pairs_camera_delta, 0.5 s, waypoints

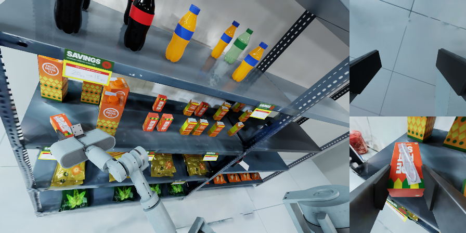R -380 54 588, -78 -27 57, 63 -27 73, 41. L -742 709 306, -56 46 69, 73 -12 68, 88. Base. Head -42 52. Camera 614, 43 -65 -62

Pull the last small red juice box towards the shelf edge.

R: position x=+85 y=+73 z=-20 rotation rx=-6.1 ry=+10.5 rz=+9.3 grip=-5 | L: position x=+0 y=+0 z=+0 rotation rx=-0.1 ry=+0.0 rz=+0.0 grip=-1 | base forward=+0 left=+0 turn_left=+0.0
